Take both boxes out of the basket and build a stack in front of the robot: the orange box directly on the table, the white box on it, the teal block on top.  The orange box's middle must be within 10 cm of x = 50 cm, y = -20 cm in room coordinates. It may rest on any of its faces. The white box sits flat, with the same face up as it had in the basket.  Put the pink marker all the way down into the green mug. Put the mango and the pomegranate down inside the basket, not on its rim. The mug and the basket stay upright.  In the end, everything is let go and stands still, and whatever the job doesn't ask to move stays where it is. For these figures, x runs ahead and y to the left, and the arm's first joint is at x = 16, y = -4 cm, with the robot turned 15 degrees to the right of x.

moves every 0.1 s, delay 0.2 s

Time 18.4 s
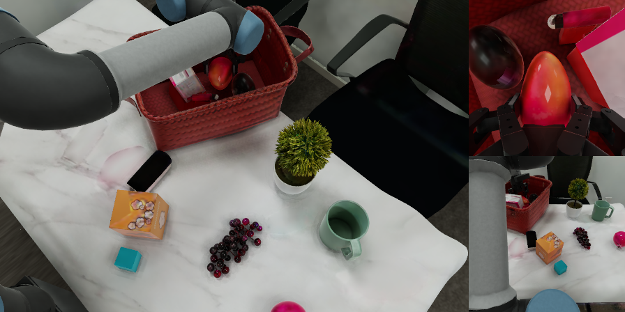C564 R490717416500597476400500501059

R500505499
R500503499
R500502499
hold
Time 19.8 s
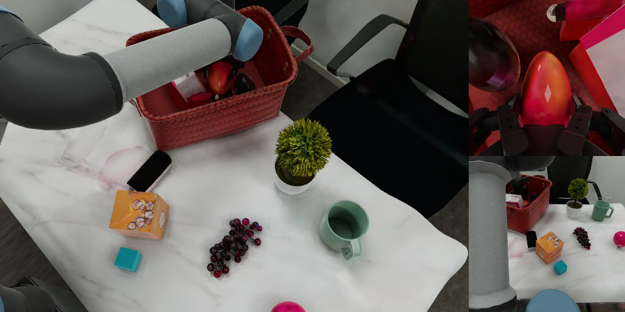C564 R489719416500597475400500501072

R500461500
R501444501
R499422500501499499500
R497405499502498499500
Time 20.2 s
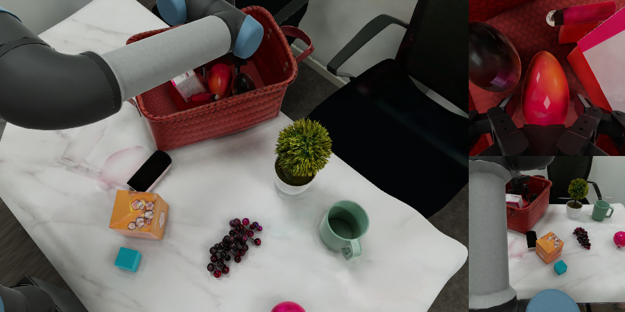C564 R489715415499597475400500501074

R483405495506491497500
R469410491510484495500
R447432484515473490500
R428454478519464486500
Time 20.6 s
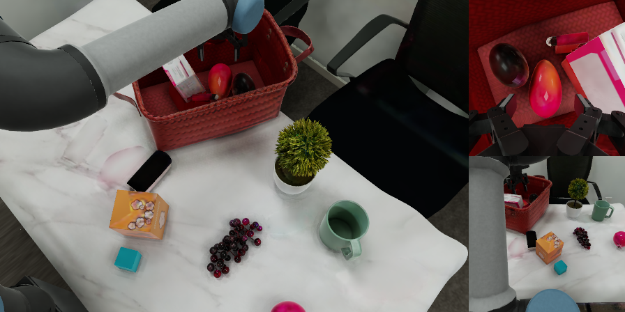C564 R488694415501597477400501497074

R423472476520461484500
R422483476519461483500
R436490479515468485500
R449493483511475488500
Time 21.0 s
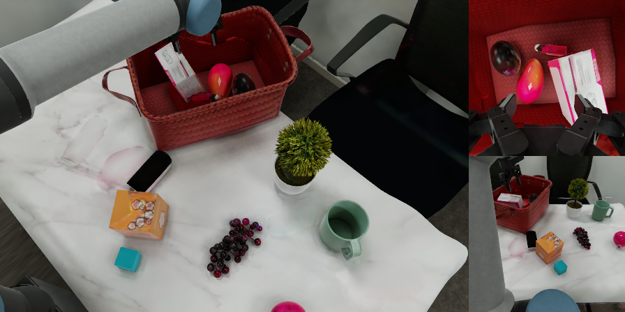C564 R472684410516599494405514470074

R466495489507484491500
R479496493504490494500
R489496497502495497500
R494496499501497498500
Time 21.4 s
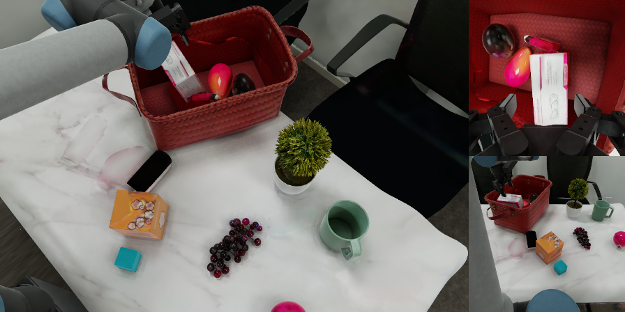C564 R460683406525597507415525455074

R497496500
R498496500
R499497500
R500498500
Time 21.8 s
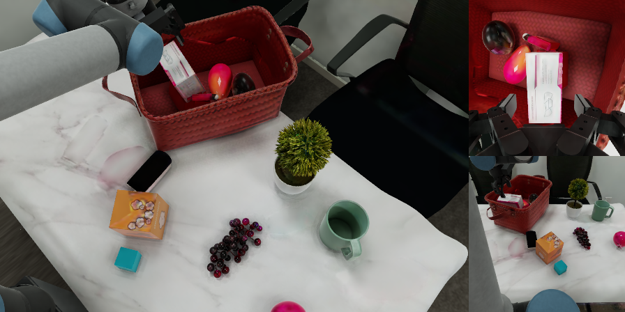C564 R459683406526596508416527453074

hold
hold
hold
hold
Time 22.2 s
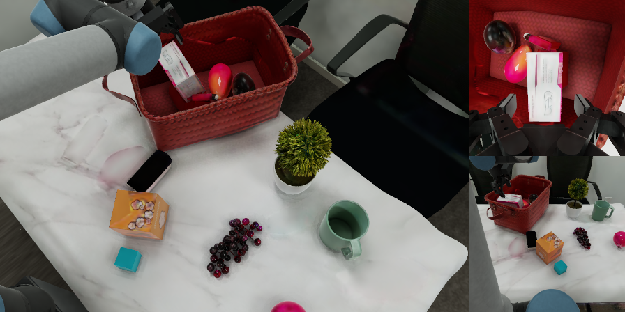C564 R459682406527596508416527452074

R503508501
R505516502
R509531504
R513544505
R515551505
R516553504
R514547503
